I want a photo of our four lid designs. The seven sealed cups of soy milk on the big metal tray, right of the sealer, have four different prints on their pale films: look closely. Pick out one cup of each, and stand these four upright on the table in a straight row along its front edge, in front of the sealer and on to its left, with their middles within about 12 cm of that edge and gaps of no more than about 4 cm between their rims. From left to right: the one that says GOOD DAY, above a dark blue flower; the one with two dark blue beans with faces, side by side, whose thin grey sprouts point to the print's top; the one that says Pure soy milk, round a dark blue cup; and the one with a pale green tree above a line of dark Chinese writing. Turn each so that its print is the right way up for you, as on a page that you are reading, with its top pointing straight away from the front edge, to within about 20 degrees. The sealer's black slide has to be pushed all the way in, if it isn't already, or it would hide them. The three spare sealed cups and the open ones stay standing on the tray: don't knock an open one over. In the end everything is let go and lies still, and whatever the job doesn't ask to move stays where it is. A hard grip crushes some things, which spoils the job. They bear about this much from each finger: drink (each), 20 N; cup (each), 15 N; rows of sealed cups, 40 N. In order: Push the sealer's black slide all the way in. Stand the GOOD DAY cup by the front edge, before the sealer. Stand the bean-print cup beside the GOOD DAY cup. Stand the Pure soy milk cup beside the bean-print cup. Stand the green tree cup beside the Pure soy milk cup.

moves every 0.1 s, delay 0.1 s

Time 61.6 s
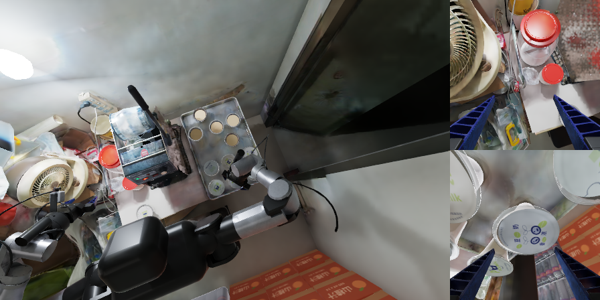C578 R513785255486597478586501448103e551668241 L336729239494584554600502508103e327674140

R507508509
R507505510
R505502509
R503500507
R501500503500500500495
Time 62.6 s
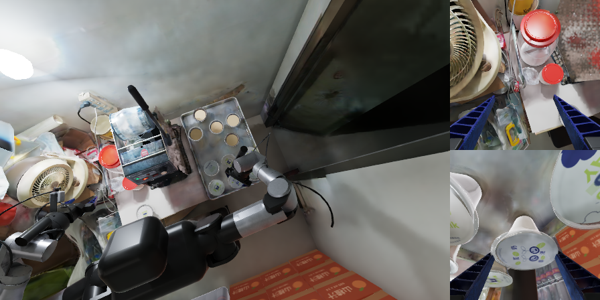C578 R516788259487597478585500448094e552672242 L336729239494584554600502508103e327674140

R499499500500500500493
R499500500500500500495
R500500501500499500506
R500493500
R500486501
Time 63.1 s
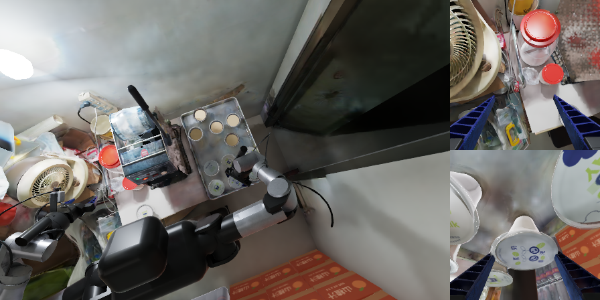C578 R516788259487597478586500448093e551671242 L336729239494584554600502508103e327674140

R500475500
R500469500
R500463500
R500461500
R500467500
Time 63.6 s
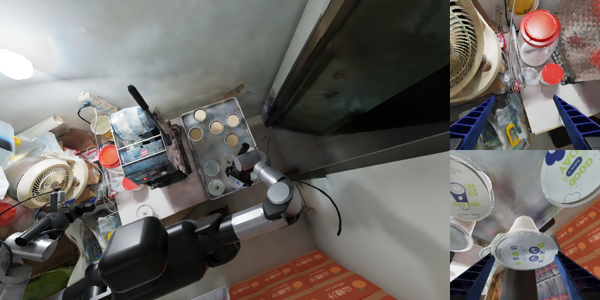C578 R516773259487597478586500448093e550660239 L336729239494584554600502508103e327674140

R500473500
R500486499e493484497
R500496500e495492500
R501501498
hold
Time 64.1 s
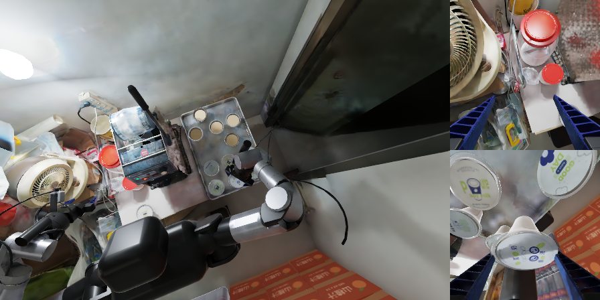C578 R516764260487597478586500449093e547652236 L336729239494584554600502508103e327674140

hold
R489500502500503500500
R478500506500506500500
R463499507500512501500
R453499508500517501500
R445500501501521501500
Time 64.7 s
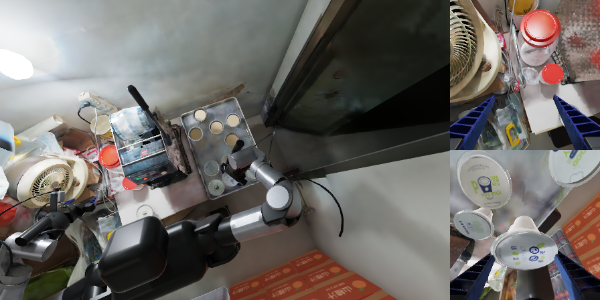C578 R505764262484597480577499436093e548656238 L336729239494584554600502508103e327674140

R440500495501524501500
R442500485500523501500
R443500479500522502500
R446503474500515501500
R446506473500510501500
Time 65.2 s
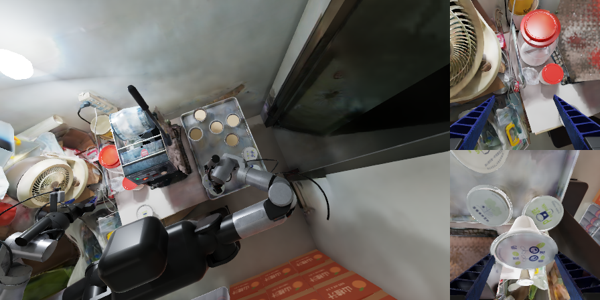C578 R477765257478597489542499409093e549670243 L336729239494584554600502508103e327674140

R444513472501504502500
R446520469e467591528
R444521467e451587525
R442520468
R442515470
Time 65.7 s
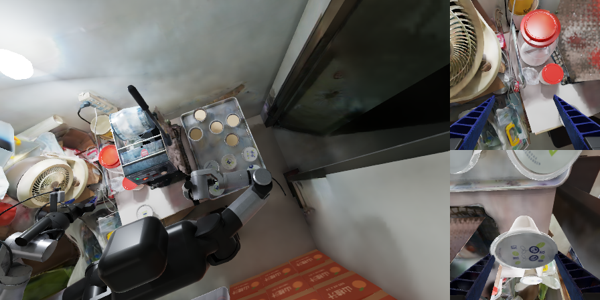C578 R449774243476597492535501406093e534709256 L336729239494584554600502508103e327674140

R442511471
R442509472
R443509473
R450509477
R456510480
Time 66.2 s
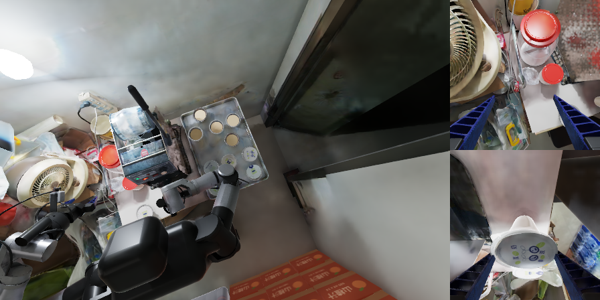C578 R419779229475596491536500407093e500728260 L336729239494584554600502508103e327674140

R468516486
R478519490
R489519496
R495515497
R500509499500500500514
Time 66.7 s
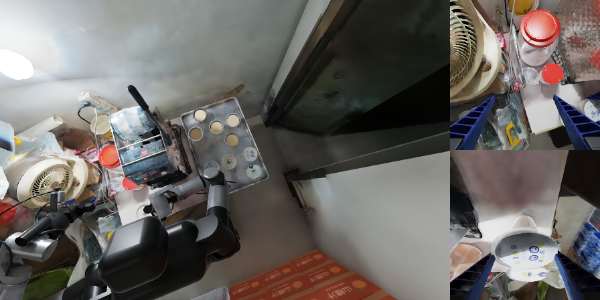C578 R406787223476597491536501407093e485732257 L336729239494584554600502508103e327674140

R500503498500499500512
R500501499500499500508e499497503
hold
hold
hold
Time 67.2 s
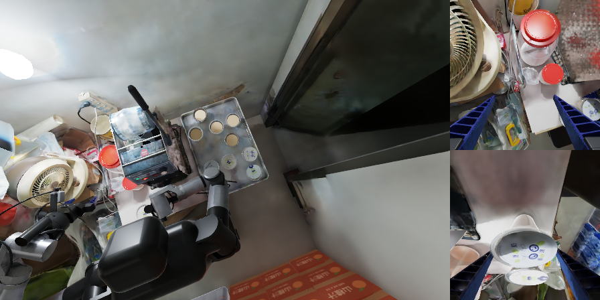C578 R406788223475597491536501407103e487732257 L336729239494584554600502508103e327674140

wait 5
R511495505
R522491509
R537488516
R548487519
R555489523
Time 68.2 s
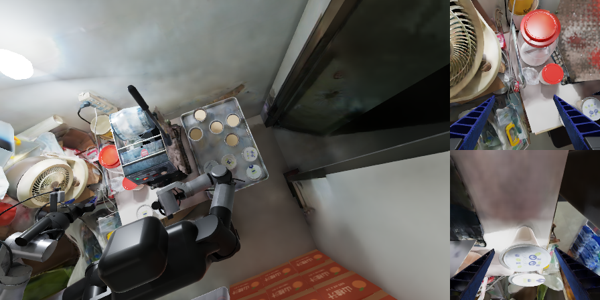C578 R418785228476597491536500407103e498729259 L336729239494584554600502508103e327674140

R557490523
R558491524e571474485
R558491525e570467477
R550492523500496500500
R543493522500491500500
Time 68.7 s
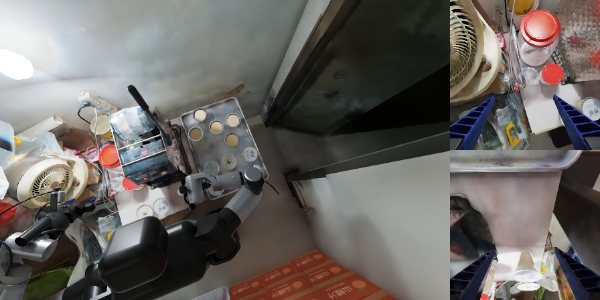C578 R448781240476597490539500408103e532714256 L336729239494584554600502508103e327674140

R538494522500482500500
R539495523501474500500
R537494523501470500500
R538494523501468500500e505486498
R538495515501470500500e506490496
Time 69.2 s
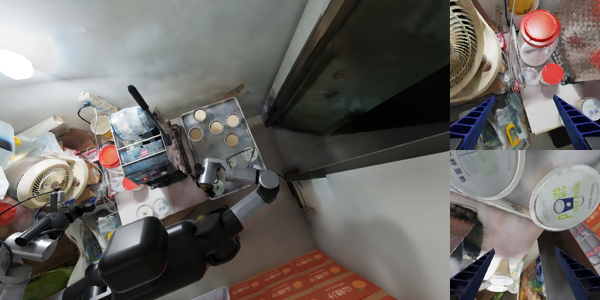C578 R468778250483597480576500435103e544695252 L336729239494584554600502508103e327674140

R539496505500473499500
R532497491500479499500
R523499483500485500500
R516500480499491500500
R512499483
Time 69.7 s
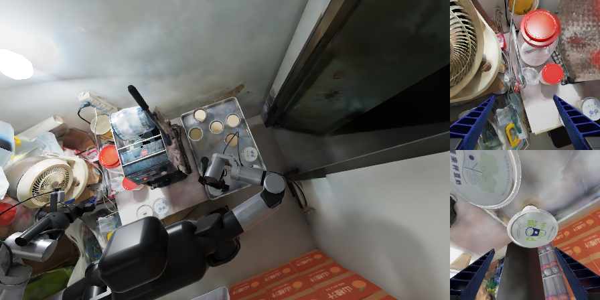C578 R484776248492597476595500469103e548689249 L336729239494584554600502508103e327674140

R506499490
R502500496
hold
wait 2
R498508497
R496517494
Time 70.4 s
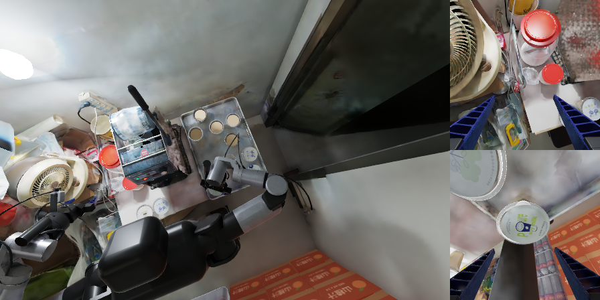C578 R486777245493597476596500471103e549686247 L336729239494584554600502508103e327674140

R497522492
R499522495
R501517502
R503513507
R504509511
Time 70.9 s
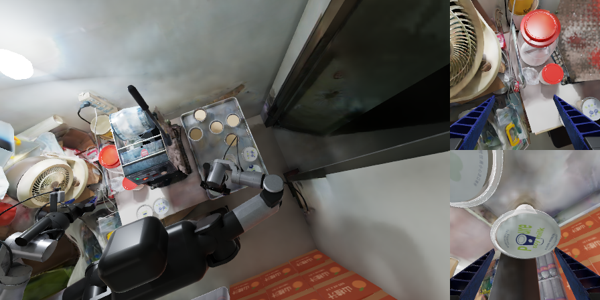C578 R485786244492597475596500471103e549694247 L336729239494584554600502508103e327674140

R504505511
R503502508
R502501506
R501500503500500500495
R500500501500500500495
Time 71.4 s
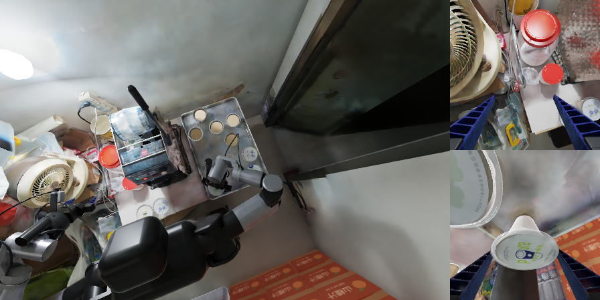C578 R487788248492597475596500471102e548695247 L336729239494584554600502508103e327674140

R500500500500500500493
R500499500500500500493
R500499500500500500493
R500500500500500500493
R500500500500500500495
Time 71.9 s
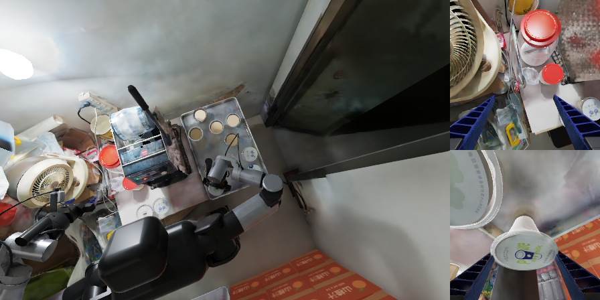C578 R487788249492597475596500471094e548695247 L336729239494584554600502508103e327674140

R500500500500500500495
R500493500500500500506
R500486500
R499475501
R499469501
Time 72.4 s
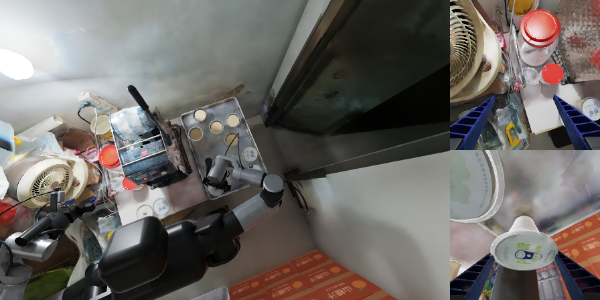C578 R487784248492596475596500471094e549692247 L336729239494584554600502508103e327674140

R500463502
R500460501
R500466502
R500474502
R500487501e502494497
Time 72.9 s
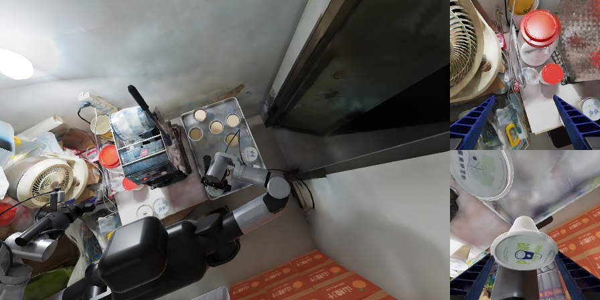C578 R487766248492596475596500470094e549679247 L336729239494584554600502508103e327674140

R500496501e501502498
hold
hold
hold
R492500507500504500500
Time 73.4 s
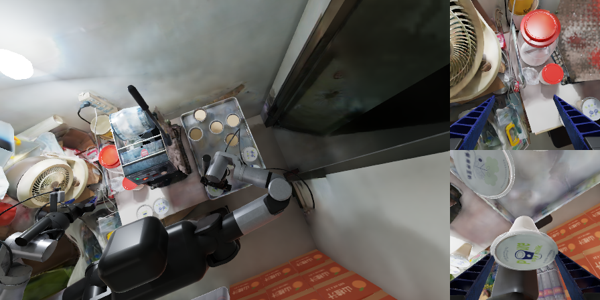C578 R487764249492597475596500471094e549679247 L336729239494584554600502508103e327674140

R485500514500508500500
R473500519501515501500
R466500519500520500500
R460503503500525500500
R458507487500529500500
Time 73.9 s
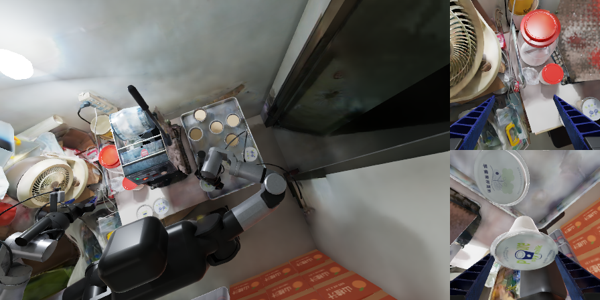C578 R475764255487597478584500446094e546688251 L336729239494584554600502508103e327674140

R460512474500526501500
R464516472500524501500
R465518470499516501500
R464519470499509501500e473550508
R458520473500503501500e458556510
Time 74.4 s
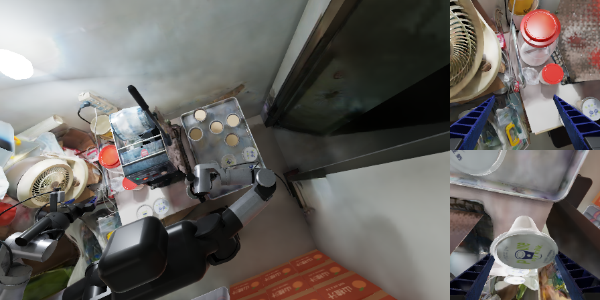C578 R455772244479597487553500415094e538703255 L336729239494584554600502508103e327674140

R453520473
R456518479
R461517484
R473520491
R482522493
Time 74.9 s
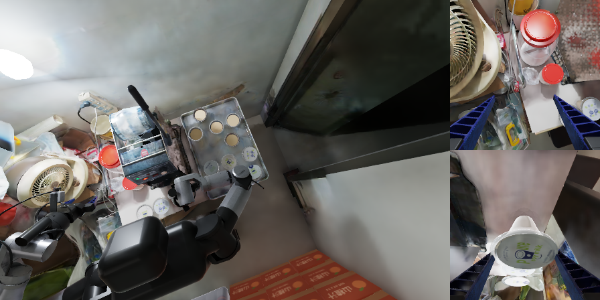C578 R434782234477596487552501415094e517724259 L336729239494584554600502508103e327674140

R492519497
R497515497
R500508500500501499514
R500503499499500499511
R500501500500500500507e500504496
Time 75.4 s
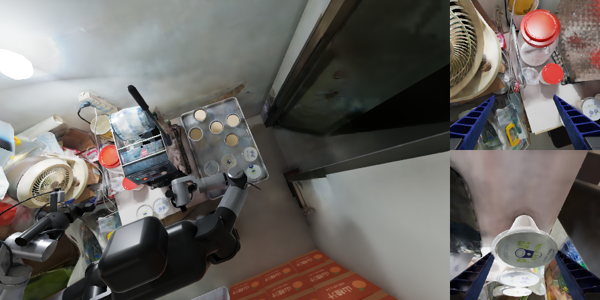C578 R430789232478597487552500415099e513728257 L336729239494584554600502508103e327674140

Re501504496
hold
hold
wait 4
R511495506
R522490512
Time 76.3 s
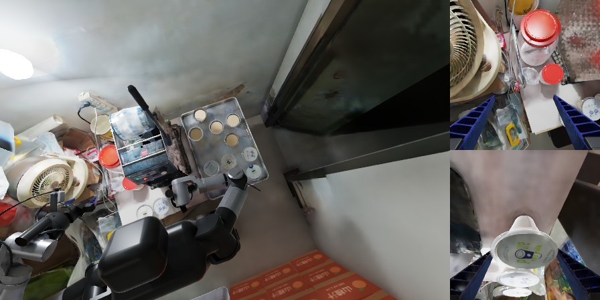C578 R431788233478597487552500415103e515728256 L336729239494584554600502508103e327674140

R537485520
R547481522
R553482526502499498500
R554485527503497495500e541464487
R553488530507494490500e526471492
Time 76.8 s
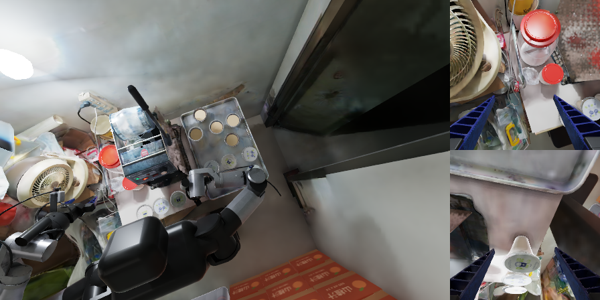C578 R453781243480597487554500416103e534712255 L336729239494584554600502508103e327674140

R552490532510491487500
R542491537510490487500
R534493541510491488500
R517496541508493491500
R504498538506496494500
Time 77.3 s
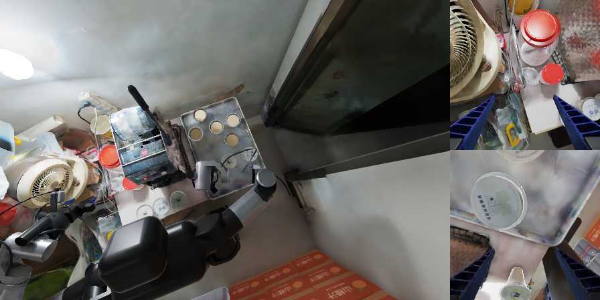C578 R475776261502600502567500426103e540701255 L336729239494584554600502508103e327674140

R496499529503498497500
R496500522
R497500512
R499500503
hold
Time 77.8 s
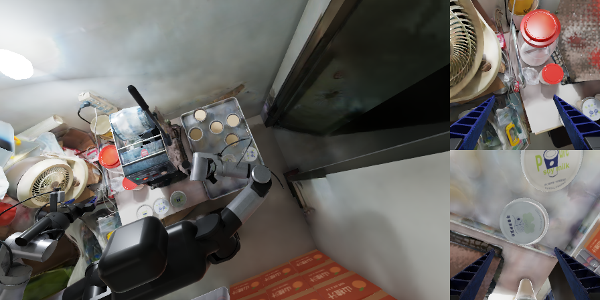C578 R474776273506600507569500428103e535702259 L336729239494584554600502508103e327674140

hold
R501510500
R501519501
R503524501
R504524502
R508519505
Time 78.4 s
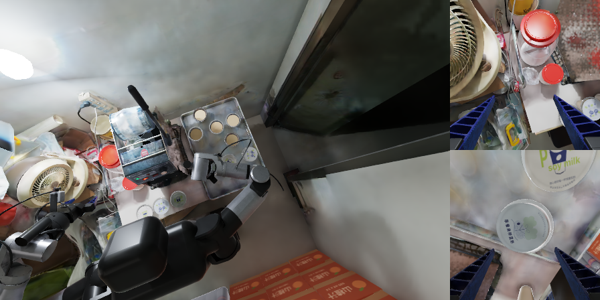C578 R475783274506600507570501428103e535705258 L336729239494584554600502508103e327674140

R510513508
R512508510
R512506510
R509503507
R505500505
